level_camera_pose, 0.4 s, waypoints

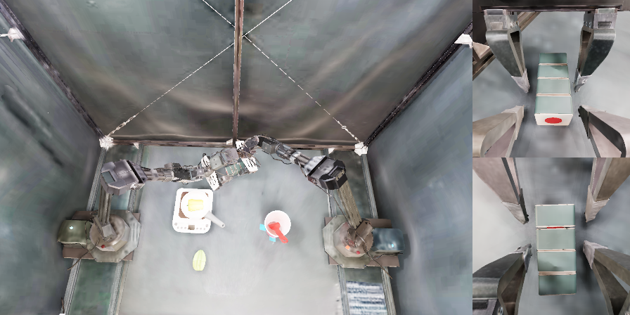R 28 1213 525, -43 88 -19, -37 3 93, 55. L -9 1209 509, 78 54 32, 38 -1 -92, 59. Camera 1234, 2 90 43, 100 -2 0
R507803381457588481463503593055 L498802377578554532538499408059

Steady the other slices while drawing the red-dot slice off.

R506803380457588481462502593056 L498803377577555532538499408058
